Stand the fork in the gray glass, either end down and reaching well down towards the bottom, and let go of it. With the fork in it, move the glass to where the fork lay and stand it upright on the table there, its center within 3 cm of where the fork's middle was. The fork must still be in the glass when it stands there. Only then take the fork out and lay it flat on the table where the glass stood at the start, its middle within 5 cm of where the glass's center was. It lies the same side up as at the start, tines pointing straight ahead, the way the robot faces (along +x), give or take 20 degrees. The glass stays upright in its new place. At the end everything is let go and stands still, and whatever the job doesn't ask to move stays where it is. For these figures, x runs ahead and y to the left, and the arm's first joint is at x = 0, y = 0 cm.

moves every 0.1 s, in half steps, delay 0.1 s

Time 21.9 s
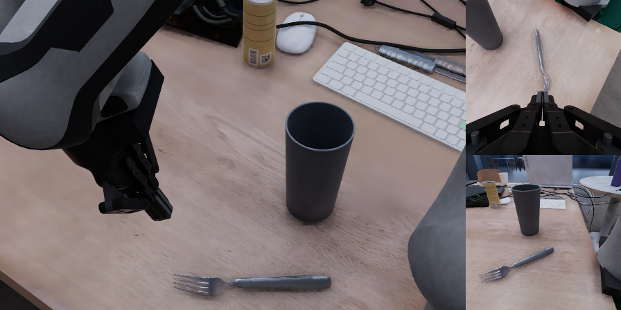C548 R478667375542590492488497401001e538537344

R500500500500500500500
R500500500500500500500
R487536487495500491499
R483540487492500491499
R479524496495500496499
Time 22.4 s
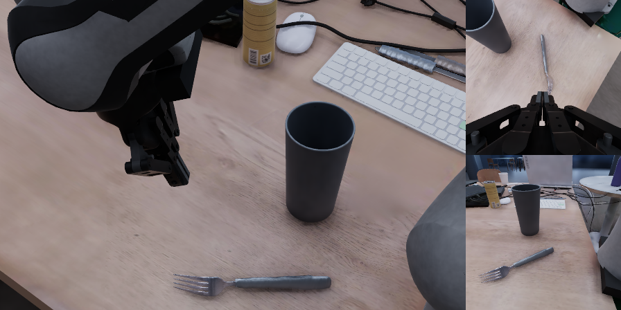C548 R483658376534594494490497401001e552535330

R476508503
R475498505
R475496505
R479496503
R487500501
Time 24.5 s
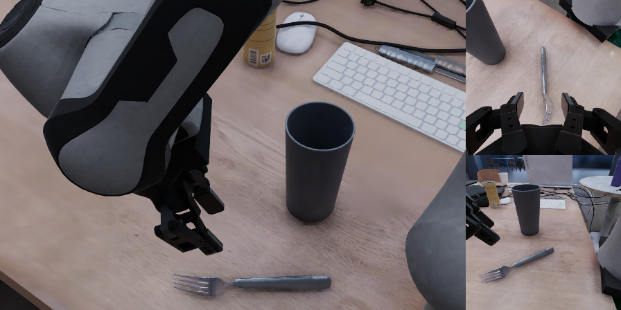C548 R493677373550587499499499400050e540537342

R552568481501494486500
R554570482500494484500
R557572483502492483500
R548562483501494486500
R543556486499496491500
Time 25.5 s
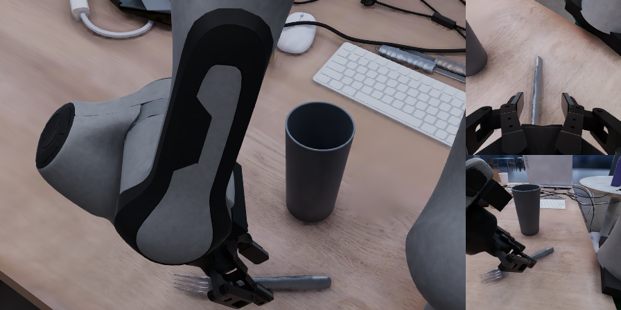C548 R507697369561579504507500400050e528543357

R522520498
R522518498
R522518498
R525520499
R522516498
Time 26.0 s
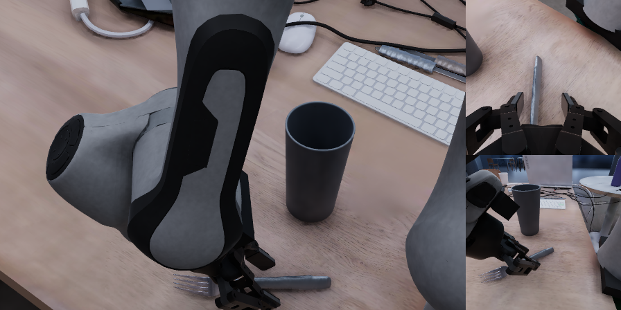C548 R509700369561579504506500400050e526545360

R518510499
R515506498
R513502499
R512502500
R512502500
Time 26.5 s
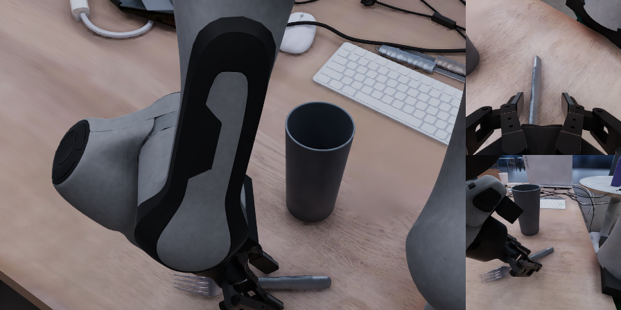C548 R510702369561579503506500400050e525546361

R512502500
R509500499
R504498500
hold
hold
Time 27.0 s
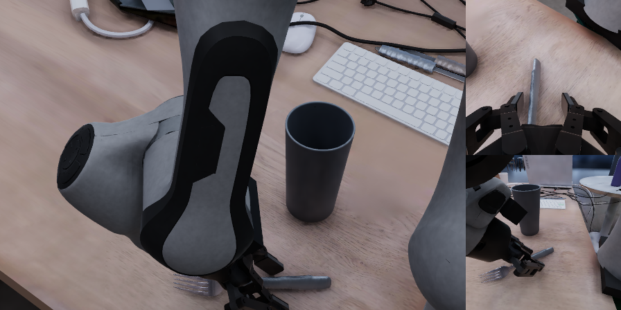C548 R511702369562578504506500400050e524546361

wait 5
R501498497
R502498492
R504498479
R503496470
R504496463
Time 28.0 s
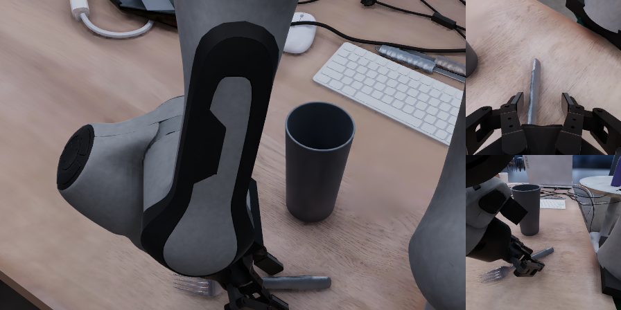C548 R511702369562579505507501400050e525546360

R502494457
R495488456
R489480458
R464464466498502497500
R442448476499502491500
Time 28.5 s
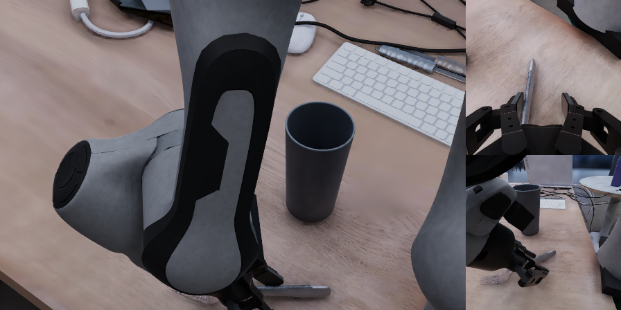C548 R511701363561579505507501400050e524545358

R420452487499500487500
R403462492496500486500
R403476492495500487500
R406494490491502484500
R416506487490502483500
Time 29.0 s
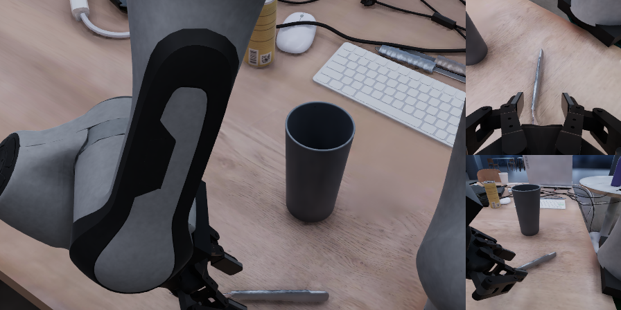C548 R497693364563577510509505401050e523545355

R425512486490504483500
R435516485491504484500
R446514488492504486500
R463512489493506488500
R470510492493506488500
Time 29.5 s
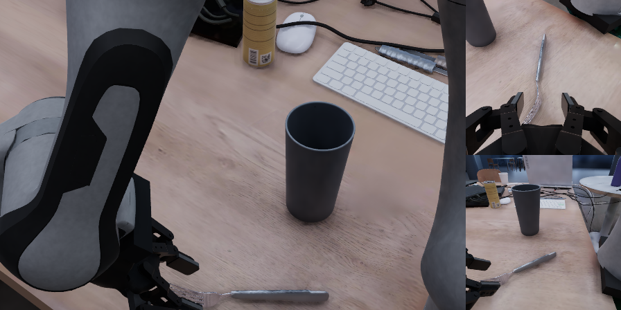C548 R485694363566574509510503401050e515550359

R474508492494504490500
R474508492494504490500
R474508492494504490500
R474506492496504489500
R474508492496504489500
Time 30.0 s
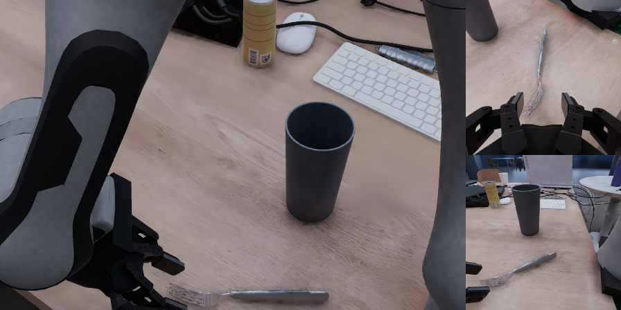C548 R481694364567573508510502401050e512553360

R479508492495504491500
R485508490495504491500
R492506491495504491500
R495506491495504491500
R497506490495504491500
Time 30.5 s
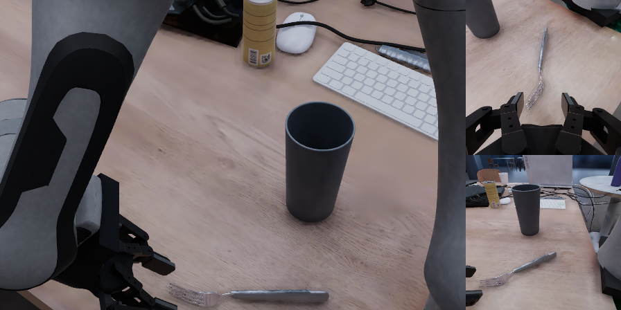C548 R478694364568573508510502401050e510555361

R497506490495504491500
R495506491496504493500
R495506491497504495500
R497502495
hold
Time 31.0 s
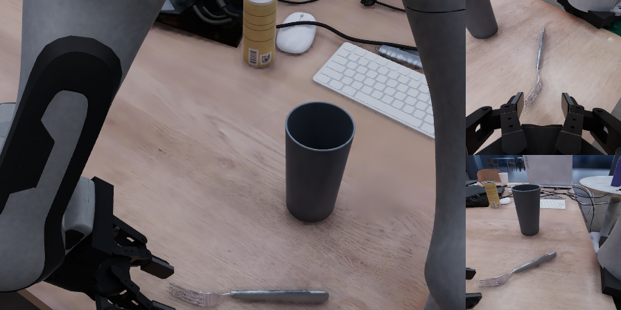C548 R478695363571570506509500400050e508557362

hold
R502496499
R503496501
R503496501
R503496501
R503496501
R503496501
R503496501
R503496501
R504498502500506500500
R508500505499512498500
R512504509498526492500
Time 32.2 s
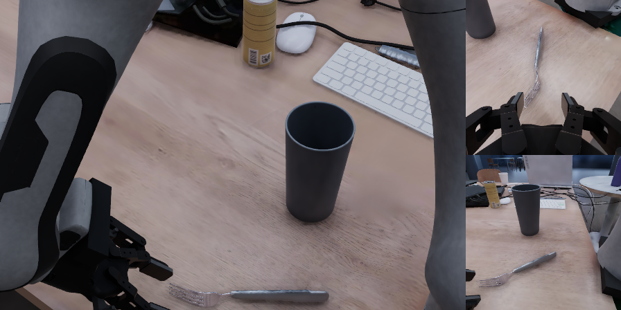C548 R477695363571570505506500400050e508557363

R515508514497538488500
R515514517496546486500
R511520519495550484500
R509530516494548485500
R507536512494544485500
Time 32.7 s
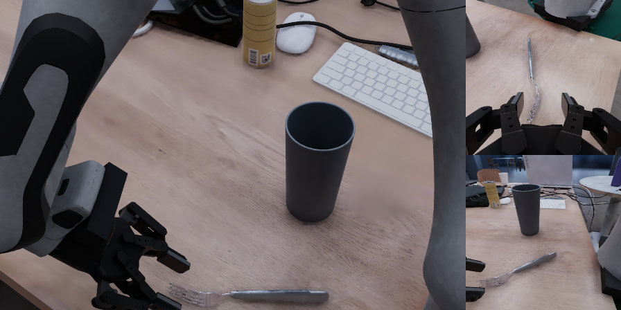C548 R481694365575565487483501402050e508559366

R501534506494530490500
R500532500495524491500
R499530498495520491500
R499528498496520493500
R498528501496518493500
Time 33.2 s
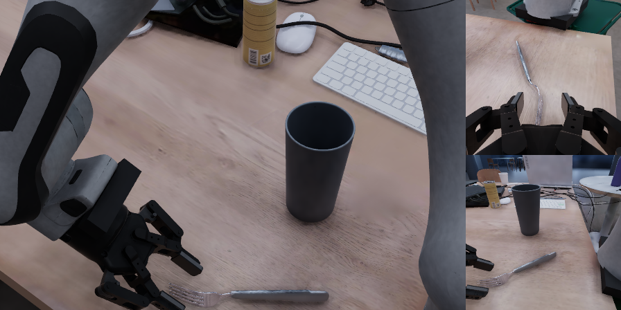C548 R483698366575560473465501406050e507563371

R499528503496516493500
R499530503496516493500
R498526501495512496500
R497520502495510496500
R496516500496506498500
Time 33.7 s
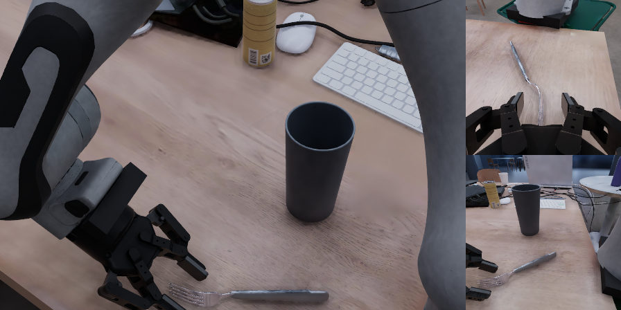C548 R484701366574558467458501409050e506566373

R494514501496504498500
R494512501
R494512501
R496512500
R497510499
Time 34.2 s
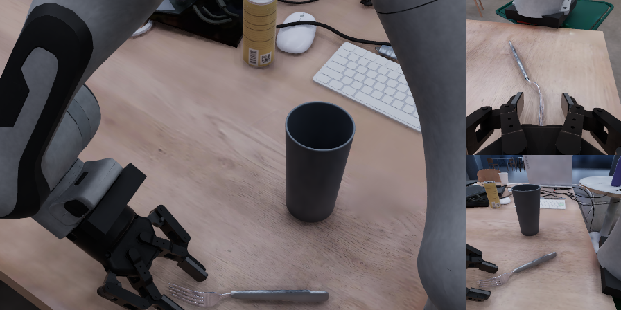C548 R484702367574557465457501410050e505567374

R497506499
hold
R496498498
R499496498
hold
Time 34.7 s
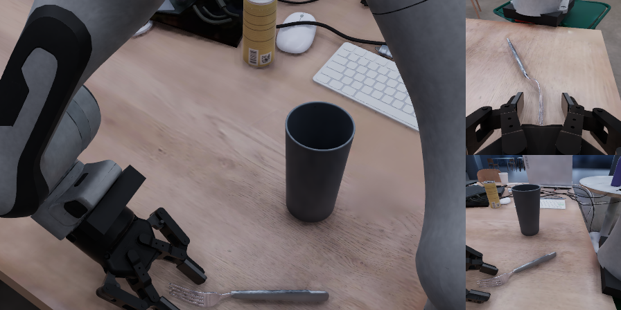C548 R484703366574556463456500410050e505569376

hold
R504498502
R504498502
R504498502
R504498502
R504498502501500502460
R504498502501500502460
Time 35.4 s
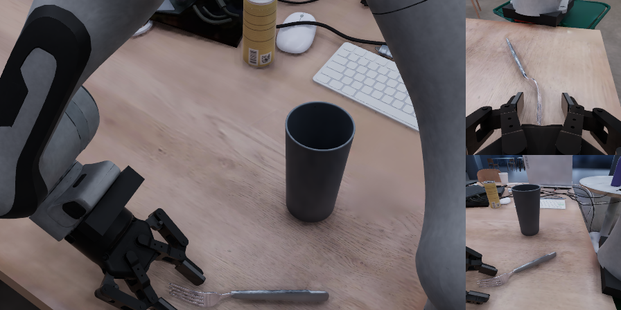C548 R483703366574556463456500410048e505569376

R504498502501500502460
R504500502501500502463
R505500501501498502472
R505500501501498502481
R504502500501498502489
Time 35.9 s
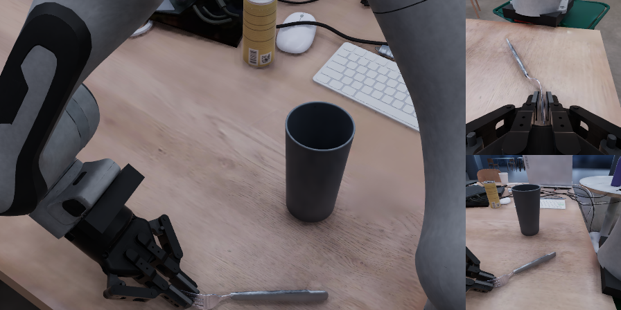C548 R483702366574557463455500411008e505569376

R504502500501498502495
R503502501501498502495
R501502502501498502495
hold
hold
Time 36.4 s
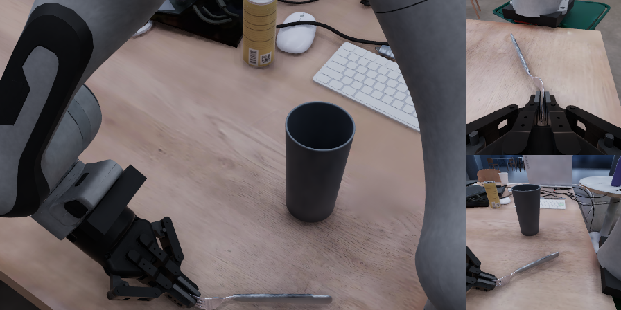C548 R484702366574557463455500411005e505568376

hold
hold
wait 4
R499480503500498507495
R498458504500498516495
R501414506501494530495
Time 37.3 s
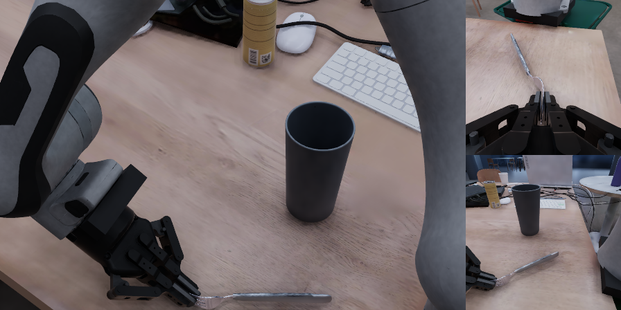C548 R484702367573558464456500410005e507566375

R509372507503492540495
R518342503502492547495
R528328500501494553495
R540328497502494555495
R547334498502494555495
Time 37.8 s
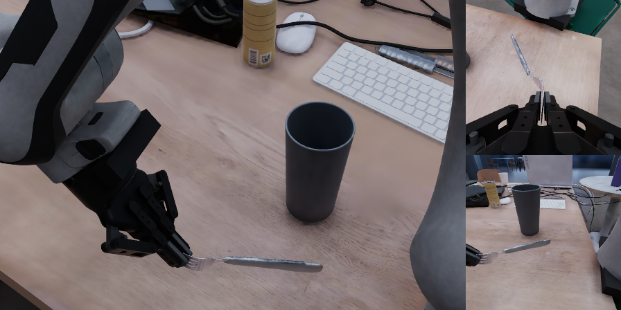C548 R482682370558575470464491407005e523548361

R556344497505492555495
R558350496505492555495
R561356497505492555495
R563360497503492556495
R567364495501492557495
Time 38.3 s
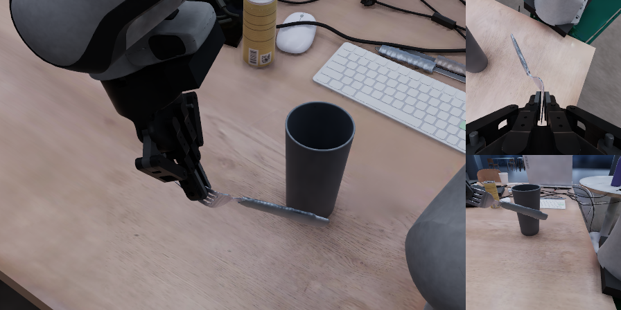C548 R489654372533591475475483405005e554536330

R569366492498492557495
R572370488498492557495
R570374484498490557495
R570388489498488557495
R569400492500488558495
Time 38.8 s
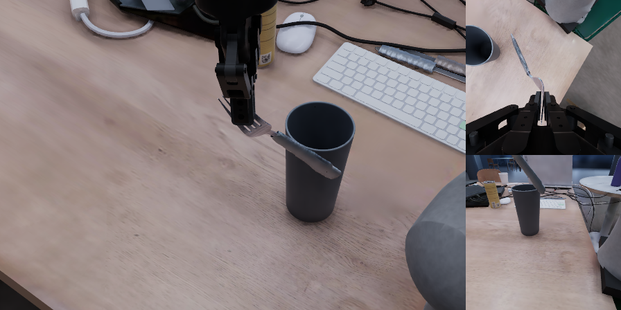C548 R501630376502598479488480403005e581545304

R569422506498488557495
R570440517498488557495
R553464511498492540495
R553480522498492536495
R553490531498490536495
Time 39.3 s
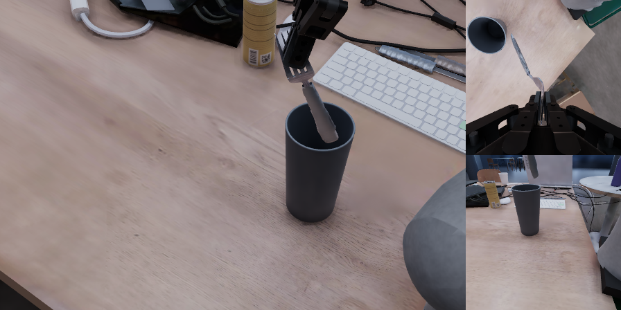C548 R513617381471594480501480402005e596558293

R547494533498492529495
R547498537498494529495
R540500537502494527495
R537500536501494525495
R534500534501496521495
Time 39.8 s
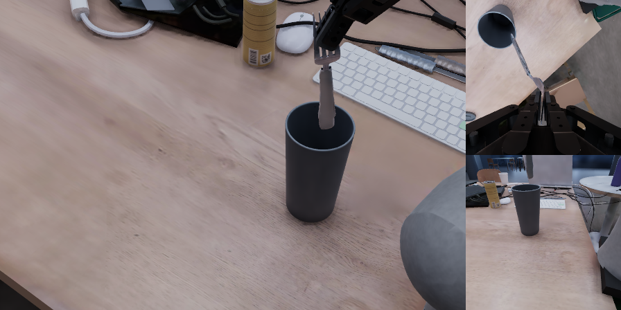C548 R521617387454586478510480402005e599561292

R531500528500498516495
R526500524500498512495
R523500524499498510495
R522500522500498507495
R523500524500500507495
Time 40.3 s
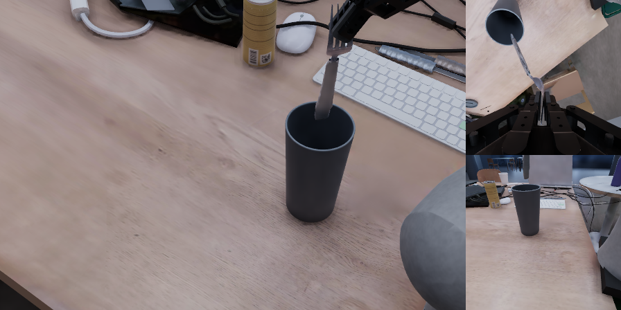C548 R524618391445581477515483403005e601562293

R523498524500500507495
R522496522499500505495
R517494518
R515494514
R513492513
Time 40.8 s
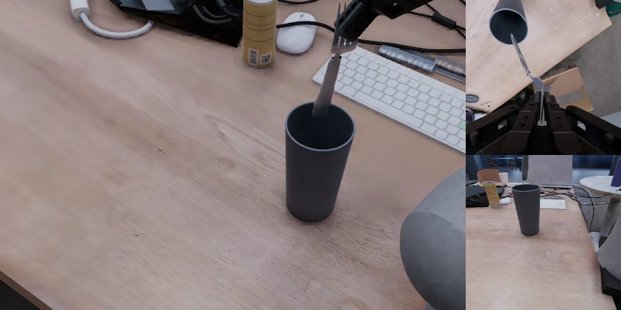C548 R526619393442578477517484403005e601562294

R513490513
R513490513
R513492511
R510494506
R506496499
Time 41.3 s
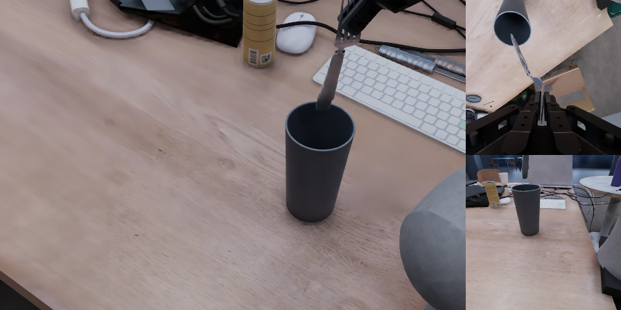C548 R527618395442579478516484402005e601560294

R501496495
R499496494
R499496494
R497498495
R496498498
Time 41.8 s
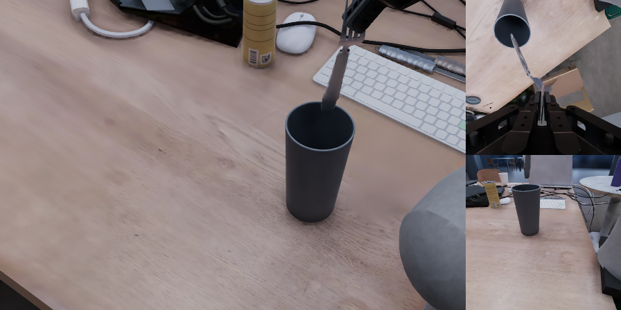C548 R528618395443579477516483403005e600559295

R496498498
R496498498
R496498498
R496498498
R496498498
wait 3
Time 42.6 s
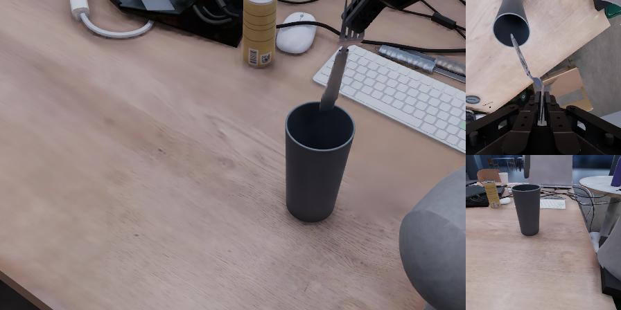C548 R528618395442578477516483403005e600559295

hold
R498516501
R498532501
R498562504
R498588508
R498590513
R501600513502502499495
R504606514
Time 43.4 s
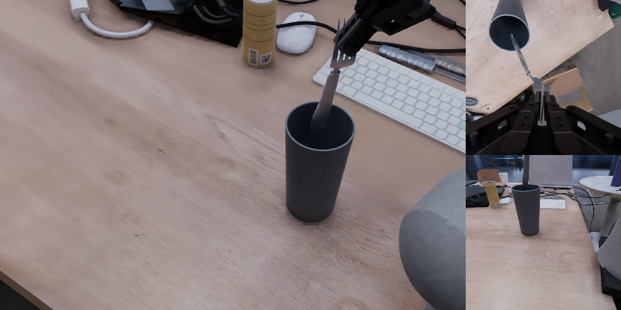C548 R526626394441577476517482403005e599558296

R506596515
R506600515
R506604515
R506594515501500495495
R504590511
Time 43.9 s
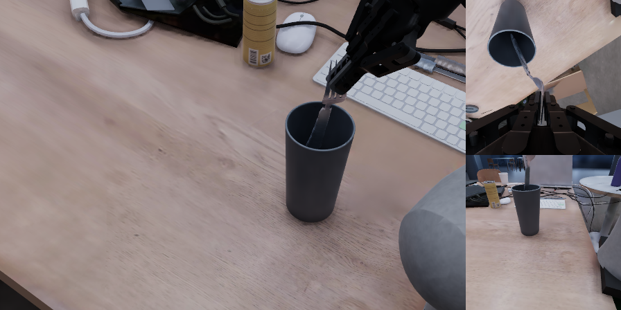C548 R526641396439576477516483403005e598554302

R503582512
R502574511
R502566511
R501558509
R501544509
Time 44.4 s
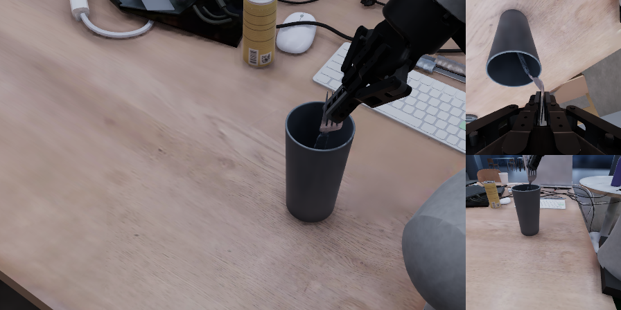C548 R526652397440577476516482403005e596549310

R500538507
R498534508
R497534506502500499495
R497536506
R496536505e487482540
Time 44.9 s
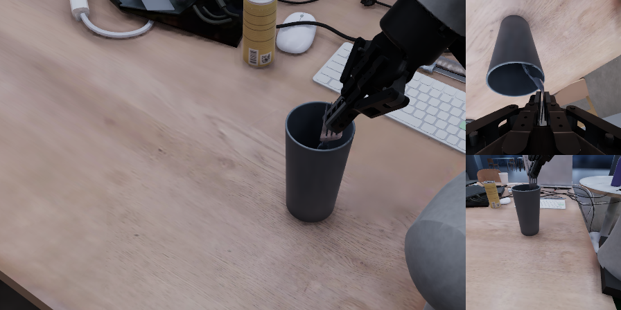C548 R527657397441577476516482403005e595547314

R496532505e485482537
R496526505
R499522505
R497518506
R497516506
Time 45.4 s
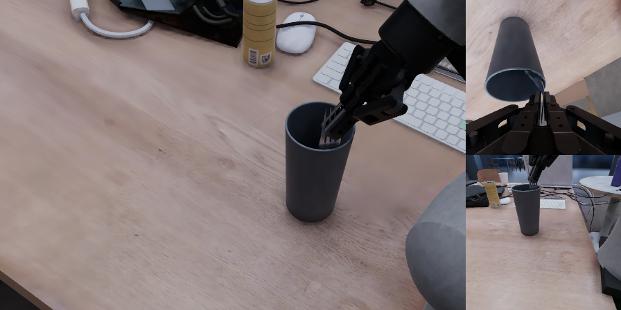C548 R527659397440576476516482403005e594545317

R496514505
R497512502
R498510501
R500506500
hold
